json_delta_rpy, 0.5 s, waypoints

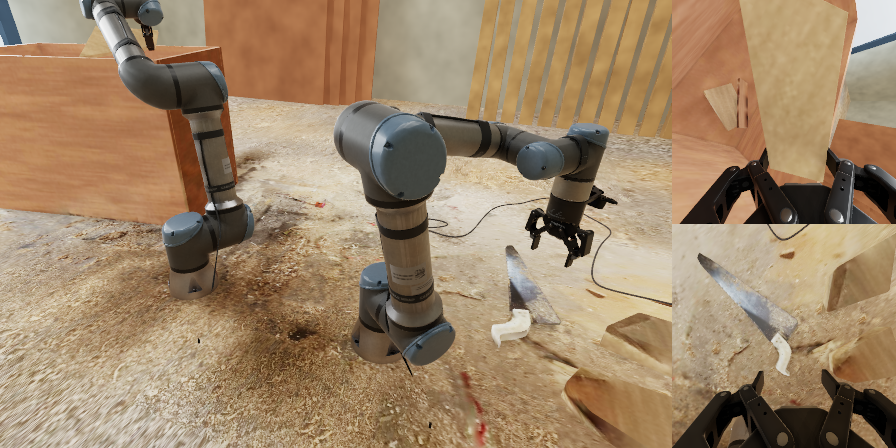R 207 -662 241, 0 0 -100, -59 -81 0, 87. L 501 806 658, 50 50 -71, 50 50 71, 81. Camera -758 -504 791, 80 34 -48, 39 -92 0

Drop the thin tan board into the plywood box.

{"right": {"rotation": {"roll": 0.0, "pitch": 0.0, "yaw": -0.1}, "grip": 1.00}, "left": {"position": {"x": -0.5, "y": -0.4, "z": 1.1}, "rotation": {"roll": 0.0, "pitch": -0.1, "yaw": 0.0}, "grip": 1.00}}
